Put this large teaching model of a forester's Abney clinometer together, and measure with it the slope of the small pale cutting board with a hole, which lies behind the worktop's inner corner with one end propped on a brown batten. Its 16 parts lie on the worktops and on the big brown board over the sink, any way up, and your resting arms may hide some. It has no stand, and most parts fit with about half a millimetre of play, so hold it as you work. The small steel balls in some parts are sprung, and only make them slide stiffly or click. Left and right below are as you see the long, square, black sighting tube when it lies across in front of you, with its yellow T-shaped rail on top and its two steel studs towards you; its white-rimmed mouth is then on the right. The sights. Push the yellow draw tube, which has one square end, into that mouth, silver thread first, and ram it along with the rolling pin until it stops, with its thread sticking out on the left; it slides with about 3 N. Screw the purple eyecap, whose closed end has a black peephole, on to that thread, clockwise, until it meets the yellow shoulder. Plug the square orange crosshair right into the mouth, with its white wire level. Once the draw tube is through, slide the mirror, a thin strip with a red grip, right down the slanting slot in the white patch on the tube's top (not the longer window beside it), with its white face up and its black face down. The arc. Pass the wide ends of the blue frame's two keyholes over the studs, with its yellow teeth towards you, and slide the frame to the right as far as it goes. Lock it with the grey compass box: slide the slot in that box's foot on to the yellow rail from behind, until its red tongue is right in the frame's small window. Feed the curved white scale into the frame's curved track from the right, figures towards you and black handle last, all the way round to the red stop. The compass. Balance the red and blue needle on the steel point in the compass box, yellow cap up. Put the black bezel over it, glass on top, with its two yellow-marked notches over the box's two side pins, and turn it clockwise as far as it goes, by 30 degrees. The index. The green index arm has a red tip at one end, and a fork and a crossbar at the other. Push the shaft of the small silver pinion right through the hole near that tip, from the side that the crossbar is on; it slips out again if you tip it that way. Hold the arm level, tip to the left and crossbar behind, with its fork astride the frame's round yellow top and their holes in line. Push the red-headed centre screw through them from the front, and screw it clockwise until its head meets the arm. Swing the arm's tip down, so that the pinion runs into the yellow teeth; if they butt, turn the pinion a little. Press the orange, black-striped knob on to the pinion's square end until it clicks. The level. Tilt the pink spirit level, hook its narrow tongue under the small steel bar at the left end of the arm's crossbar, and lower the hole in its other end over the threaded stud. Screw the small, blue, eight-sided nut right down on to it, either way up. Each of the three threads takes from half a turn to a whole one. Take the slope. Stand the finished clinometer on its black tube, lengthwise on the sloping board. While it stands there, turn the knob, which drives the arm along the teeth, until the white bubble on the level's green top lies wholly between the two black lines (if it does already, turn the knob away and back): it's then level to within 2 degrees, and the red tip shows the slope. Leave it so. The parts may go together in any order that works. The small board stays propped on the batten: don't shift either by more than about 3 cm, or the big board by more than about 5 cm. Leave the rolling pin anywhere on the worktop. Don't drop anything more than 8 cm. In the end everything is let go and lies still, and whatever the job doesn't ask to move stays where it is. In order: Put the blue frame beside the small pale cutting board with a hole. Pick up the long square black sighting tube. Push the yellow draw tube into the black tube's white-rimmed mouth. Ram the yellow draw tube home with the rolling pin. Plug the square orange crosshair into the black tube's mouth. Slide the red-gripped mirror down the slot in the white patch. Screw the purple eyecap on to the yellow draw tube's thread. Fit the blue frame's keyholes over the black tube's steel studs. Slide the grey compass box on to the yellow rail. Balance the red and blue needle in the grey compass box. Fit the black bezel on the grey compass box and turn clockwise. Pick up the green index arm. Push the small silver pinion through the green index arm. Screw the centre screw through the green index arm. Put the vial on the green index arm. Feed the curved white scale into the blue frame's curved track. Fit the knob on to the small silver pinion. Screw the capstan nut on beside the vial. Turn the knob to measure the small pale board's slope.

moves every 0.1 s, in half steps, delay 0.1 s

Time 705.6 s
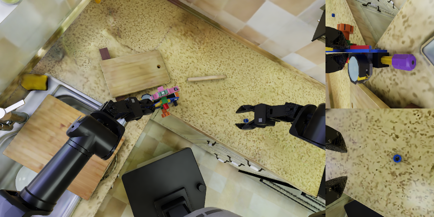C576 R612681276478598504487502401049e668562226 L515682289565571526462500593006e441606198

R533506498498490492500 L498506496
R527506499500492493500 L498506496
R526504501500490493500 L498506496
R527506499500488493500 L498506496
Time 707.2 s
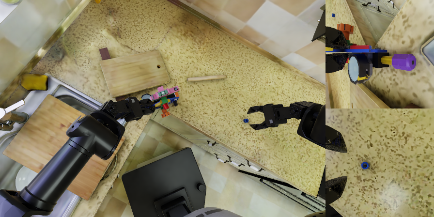C576 R631684276495600501513502401049e664554228 L515682289565571526462500593006e441606198

R512502501 L498506496
R513502499499496497500 L498506496
R510502500 L498506496
R507502500499498497500 L498506496
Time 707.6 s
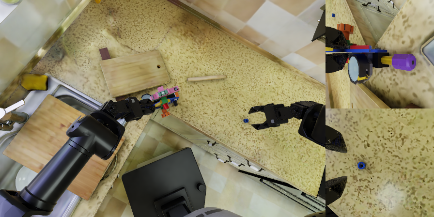C576 R633685276496600501516501401049e664553228 L515682289565571526462500593006e441606198

R507502500499498497500 L498506496
R509500501499496497500 L498506496
R509500501 L498506496
R509500501501496498500 L498506496
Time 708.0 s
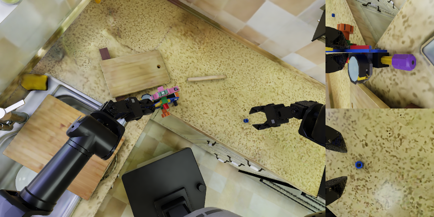C576 R635685276497600500518501402049e663553228 L515682289565571526462500593006e441606198

R508502498 L498506496
R509502501499498497500 L498506496
R509502501499498497500e493494507 L498506496
R508502503501496498500e493492507 L498506496
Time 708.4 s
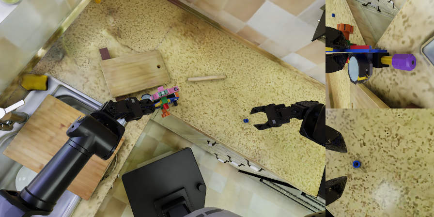C576 R636685276498600500520500402049e663552228 L515682289565571526462500593006e441606198

R507500500 L498506496
R506500502501498498500 L498506496
L498506496
L498506496
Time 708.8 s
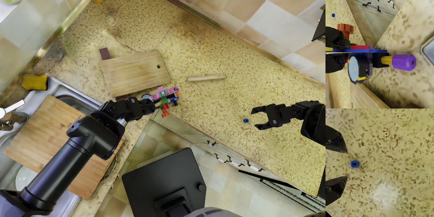C576 R637686276499600500521500402049e662552229 L515682289565571526462500593006e441606198

L498506496
L498506496
L498506496
L498506496
L498506496
L498506496
L498506496
L498506496
L498506496
L498506496
L498506496
R500512500500500500492 L498506496
R501522498500500500492 L498506496
R498526496498500499494 L498506496
R499522497 L498506496
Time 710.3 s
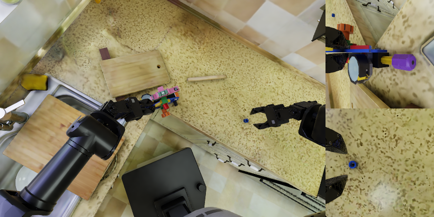C576 R638689276500600501522501402042e663554230 L515682289565571526462500593006e441606198

R497520498 L498506496
R498518499 L498506496
R498518499 L498506496
R498516499 L498506496
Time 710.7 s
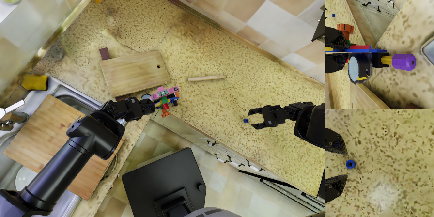C576 R638692276501600500522500402042e664557231 L515682289565571526462500593006e441606198

R499516497 L498506496
R498514499 L498506496
R498512499 L498506496
R498510499 L498506496
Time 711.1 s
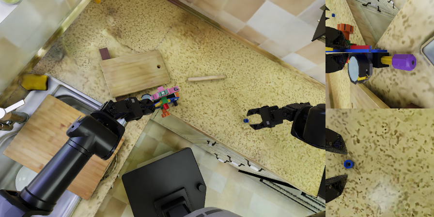C576 R638694276501600500522500402042e664560231 L515682289565571526462500593006e441606198

R500506500 L498506496
R500506500 L498506496
R498508499 L498506496
R499510497 L498506496
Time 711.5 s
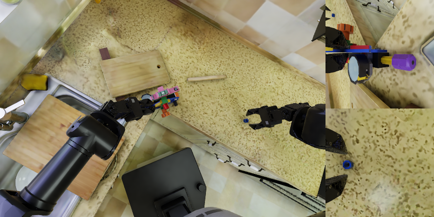C576 R638696276501600501522500402042e665561231 L515682289565571526462500593006e441606198

R499510497 L498506496
R498508499 L498506496
R498508499e497502505 L498506496
R500508500e495502507 L498506496
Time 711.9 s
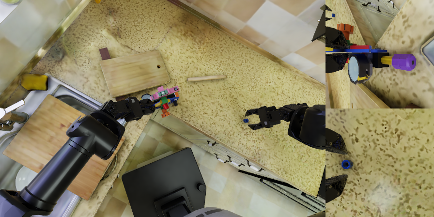C576 R637697276500600501522500402042e665563232 L515682289565571526462500593006e441606198

R501508498 L498506496
R499508497 L498506496
R497510498 L498506496
R498510499 L498506496
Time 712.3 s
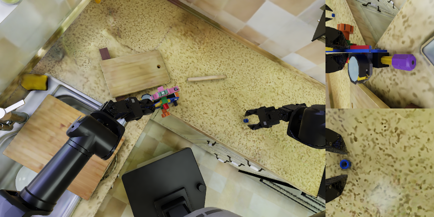C576 R638699276501600500522500402042e665564233 L515682289565571526462500593006e441606198

R498506499499498502460 L498506496
R500502500499498502460 L498506496
R501500498500500500467 L498506496
R501500498500500500481 L498506496
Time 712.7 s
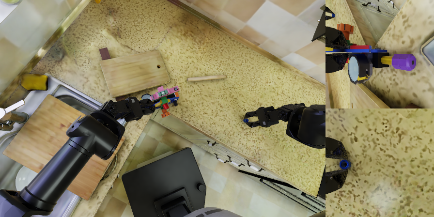C576 R637699276500600501523501403019e665565233 L515682289565571526462500593006e441606198

R499502497500500500481 L498506496
R499502497500500500481 L498506496
L498506496
L498506496
L498506496
L498506496
L498506496
L498506496
L498506496
L498506496
L498506496
L498506496
L498506496
L498506496
L498506496
R496488499 L498506496
R492478502500496500490 L498506496
R490468508500494500490 L498506496
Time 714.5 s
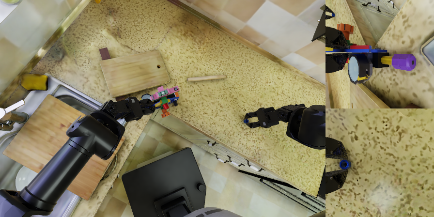C576 R637699275500600500523500403019e665564233 L515682289565571526462500593006e441606198

R492472509 L498506496
R490474508500494500490 L498506496
R485472507500492500490 L498506496
R483470510501492498490 L498506496
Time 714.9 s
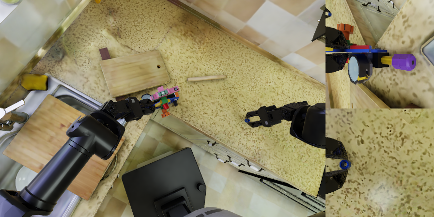C576 R635694276500600499527499404019e663559233 L515682289565571526462500593006e441606198

R482470512503492499490 L498506496
R482470512502492501490 L498506496
R483470510502492501490 L498506496
R484472509500494500490e485472504 L498506496
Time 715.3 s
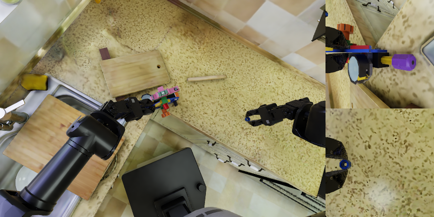C576 R632689277500600500532500405019e662555233 L515682289565571526462500593006e441606198

R482472509500494500490e484474506 L498506496
R482474512501492498490 L498506496
R480474508500492500490 L498506496
R479474510502492501490 L498506496
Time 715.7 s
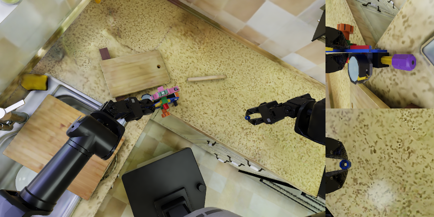C576 R629684278500600499536499407019e659551233 L515682289565571526462500593006e441606198

R479472510502492501490 L498506496
R479472510502492501490 L498506496
R478472511503492499490 L498506496
R483478510501494498490 L498506496
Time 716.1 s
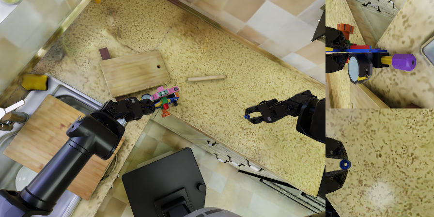C576 R625680278500600499540499409019e658549233 L515682289565571526462500593006e441606198

R483478510500494500490 L498506496
R480478511500494500490 L498506496
R478476511503492499490 L498506496
R476474513503492499490 L498506496
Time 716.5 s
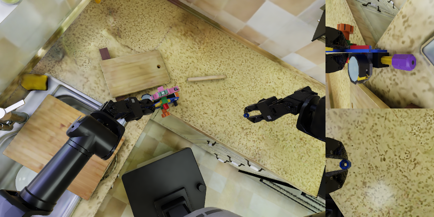C576 R622676280500600499544499410019e657547233 L515682289565571526462500593006e441606198

R479476510500492500490 L498506496
R476474513502492501490 L498506496
R478474511502492501490e485480504 L498506496
R482478509503494499490e485482504 L498506496
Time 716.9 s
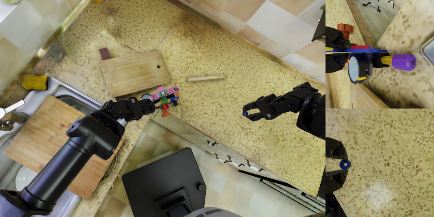C576 R618672281500600499549499413019e656545233 L515682289565571526462500593006e441606198

R482482509501494498490 L498506496
R478482507500494500490 L498506496
R476478510500492500490 L498506496
R476478510500492500490 L498506496
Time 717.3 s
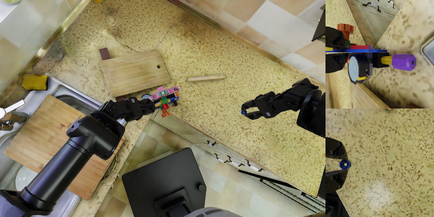C576 R613668282500600499553499415019e653543234 L515682289565571526462500593006e441606198

R475478512502492501490 L498506496
R476478510503492499490 L498506496
R476478510501492498490 L498506496
R480482508 L498506496
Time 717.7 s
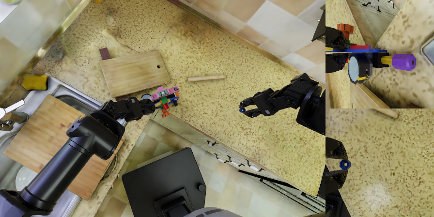C576 R610665283500600500556500417019e652542234 L515682289565571526462500593006e441606198

R480484508500494500490 L498506496
R477482509500492500490 L498506496
R473480511502492501490 L498506496
R473480511502492501490 L498506496
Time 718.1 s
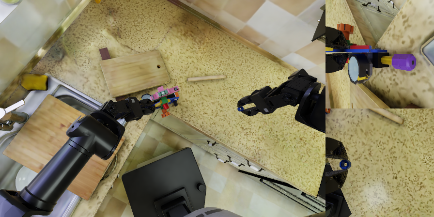C576 R606662284500600499560499420019e650541235 L515682289565571526462500593006e441606198

R474480509500492500490 L498506496
R474480509500492500490 L498506496
R472482510501492498490 L498506496
R480486508e481488506 L498506496
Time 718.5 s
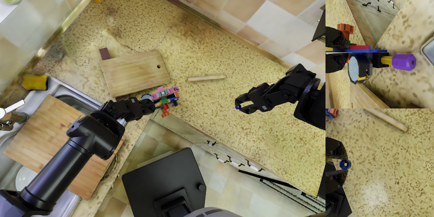C576 R601658285500600499564499423019e648539237 L515682289565571526462500593006e441606198

R480486508500494500490 L498506496
R476486510502494501490 L498506496
R470484511502492501490 L498506496
R472484510500492500490 L498506496
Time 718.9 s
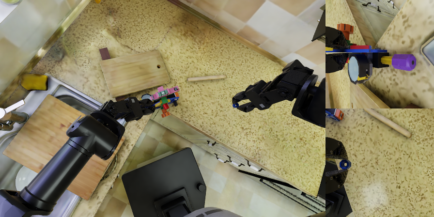C576 R596656287500600499567500426019e645538238 L515682289565571526462500593006e441606198

R472482510500492500490 L498506496
R472484510501492498490 L498506496
R470484508501492498490 L498506496
R477488506500494500490 L498506496
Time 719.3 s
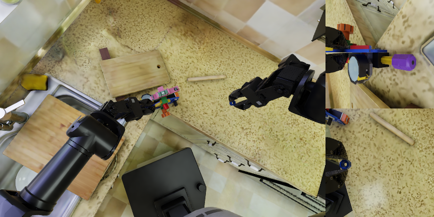C576 R591653288501600499571499429019e642537240 L515682289565571526462500593006e441606198

R475488507500494500490 L498506496
R474488509500492500490 L498506496
R469486510502492501490 L498506496
R470488508502492501490 L498506496
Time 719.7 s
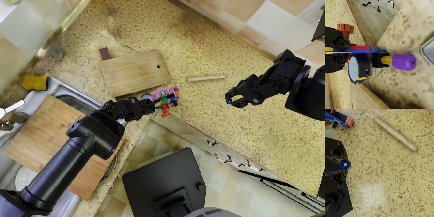C576 R587651289500600499573499432019e640536242 L515682289565571526462500593006e441606198

R470488508500492500490 L498506496
R470488508500492500490 L498506496
R469488510500492500490 L498506496
R475490507500494500490 L498506496
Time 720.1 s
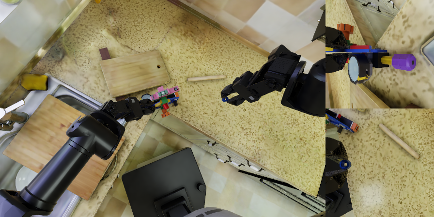C576 R582649291500600499577499436019e636536244 L515682289565571526462500593006e441606198

R475492507500494500490 L498506496
R471492507500492500490 L498506496
R467490509500492500490 L498506496
R467492509500492500490 L498506496
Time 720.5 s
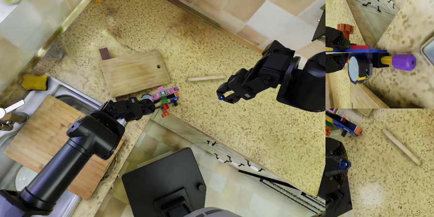C576 R576648292500600499580499440019e632536246 L515682289565571526462500593006e441606198

R468492507500492500490 L498506496
R468492507500492500490 L498506496
R467492509500492500490 L498506496
R474494506500494500490 L498506496
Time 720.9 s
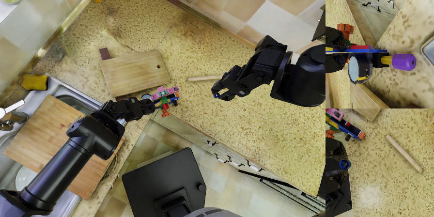C576 R571647294501600499582499443019e629535248 L515682289565571526462500593006e441606198

R474494506502494501490 L498506496
R469496506500492500490 L498506496
R465496508500490500490 L498506496
R465496508500492500490 L498506496
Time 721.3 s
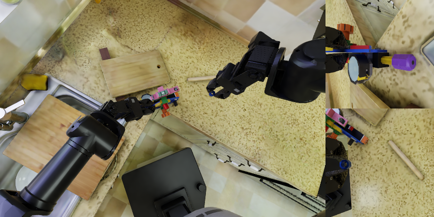C576 R566646295500600499585499447019e625536249 L515682289565571526462500593006e441606198

R468496507500492500490 L498506496
R467496506500492500490 L498506496
R465496508500492500490 L498506496
R472496505500494500490 L498506496
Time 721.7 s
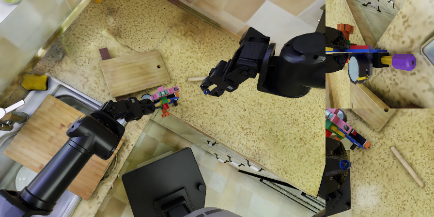C576 R561645296501600499587499451019e620536252 L515682289565571526462500593006e441606198

R474498506502494501490 L498506496
R471498504500492500490 L498506496
R467498506500492500490 L498506496
R465498508500492500490 L498506496
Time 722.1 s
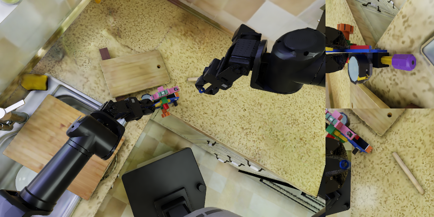C576 R556645298501600499589499455019e616537253 L515682289565571526462500593006e441606198

R465500508500492500490 L498506496
R464500507500492500490 L498506496
R467500506500492500490 L498506496
R473498503502494501490 L498506496
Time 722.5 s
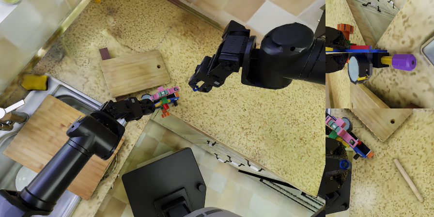C576 R550645299501600499591499459019e611539255 L515682289565571526462500593006e441606198

R472500505502494501490 L498506496
R468502507500492500490 L498506496
R467504506500492500490 L498506496
R469502506500492500490 L498506496
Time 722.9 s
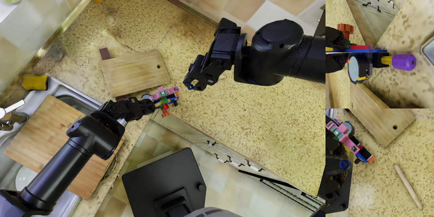C576 R545646300501600499593499463019e607540257 L515682289565571526462500593006e441606198

R471502504500492500490 L498506496
R472502505500494500490 L498506496
R475502505 L498506496
R478500504500494500490 L498506496
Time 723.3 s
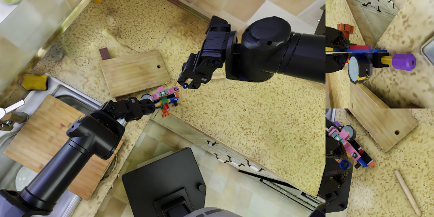C576 R541647302501600499594499466019e603542258 L515682289565571526462500593006e441606198

R483500500 L498506496
R486504500 L498506496
R487506501 L498506496
R486508500500496500490 L498506496
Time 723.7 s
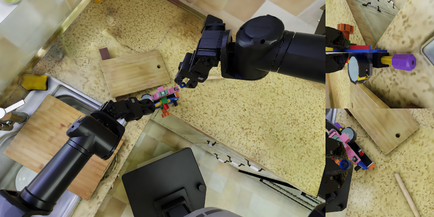C576 R539647302501600499595498468019e601544259 L515682289565571526462500593006e441606198

R486506500 L498506496
R486506500 L498506496
R487506501 L498506496
R487504501501496503490 L498506496
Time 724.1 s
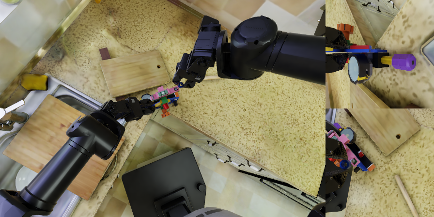C576 R537649303502600499595498469019e599545259 L515682289565571526462500593006e441606198

R488504499 L498506496
R488504499 L498506496
R488504499e500514507 L498506496
R490504500e502514508 L498506496
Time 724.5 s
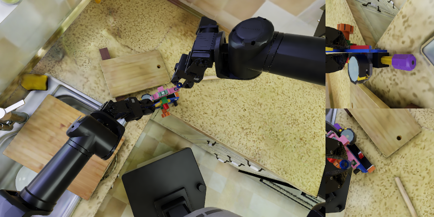C576 R536650303501600499595499470019e599546260 L515682289565571526462500593006e441606198

R491506499 L498506496
R496506499 L498506496
R496506499 L498506496
R496506499 L498506496
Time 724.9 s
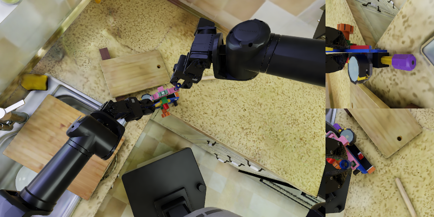C576 R535651303501600499596499470019e599548261 L515682289565571526462500593006e441606198

R496506499 L498506496
R496504499 L498506496
R496502499 L498506496
L498506496
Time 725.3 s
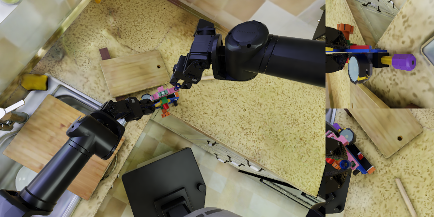C576 R535652303501600499596499470019e599548261 L515682289565571526462500593006e441606198

L498506496
L498506496
L498506496
L498506496
L498506496
L498506496
L498506496
L498506496
L498506496
L498506496
L498506496
R503504499498500499506 L498506496
R503506499 L498506496
R501510498 L498506496
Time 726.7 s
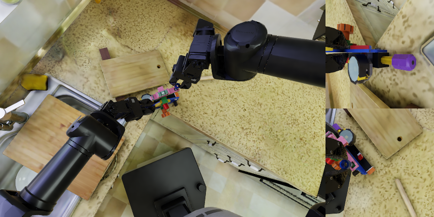C576 R535653303501600499596499470020e599549261 L515682289565571526462500593006e441606198

R501510498 L498506496
R501510498 L498506496
R503508499 L498506496
R503508499 L498506496
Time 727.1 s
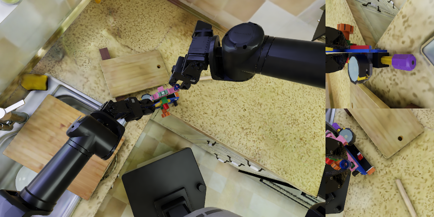C576 R535654303501600499596499471020e598550261 L515682289565571526462500593006e441606198

R503510499 L498506496
R503510499 L498506496
R503508499 L498506496
R503506499e508512506 L498506496
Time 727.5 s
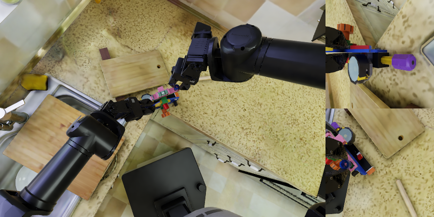C576 R535656303501600499596499471020e598550262 L515682289565571526462500593006e441606198

R503508499e508514506 L498506496
R502508497 L498506496
R502508497 L498506496
R501506498 L498506496
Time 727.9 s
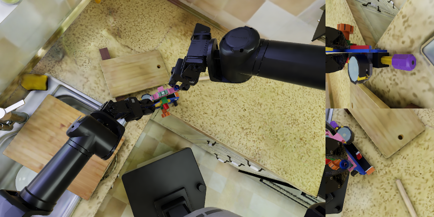C576 R535657303501600499596499471020e599552263 L515682289565571526462500593006e441606198

R501506498 L498506496
R501506498 L498506496
R503504499 L498506496
R503504499 L498506496
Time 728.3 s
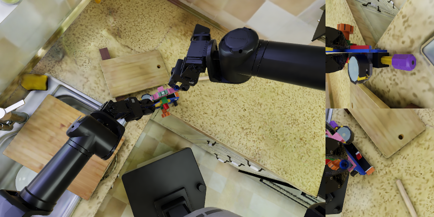C576 R535658303501600499596499471020e599552263 L515682289565571526462500593006e441606198

L498506496
L498506496
L498506496
L498506496
L498506496
L498506496
L498506496
L498506496
L498506496
L498506496
L498506496
L498506496
R502500501 L498506496
R502500501500516500500 L498506496
R502502501500534500500 L498506496
R501500498500540500500 L498506496
